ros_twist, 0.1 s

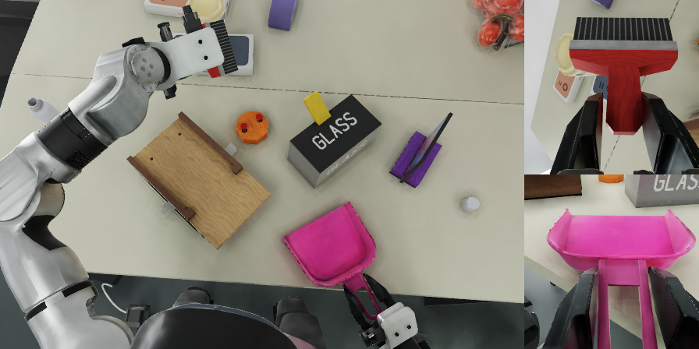R 154 -170 35, 76 61 -20, 63 -78 1, 34. L 437 150 208, 70 -16 -70, -69 -41 -60, 24. Camera 70 -22 728, 34 6 -94, 16 -99 0

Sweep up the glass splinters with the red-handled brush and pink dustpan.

right_twist: {linear: {x: 0.000, y: 0.002, z: 0.005}, angular: {x: 0.00, y: 0.00, z: 0.00}}
right_gripper: {position: 0.000}
left_twist: {linear: {x: -0.082, y: 0.208, z: -0.152}, angular: {x: -0.85, y: 0.21, z: 0.50}}
left_gripper: {position: 0.000}
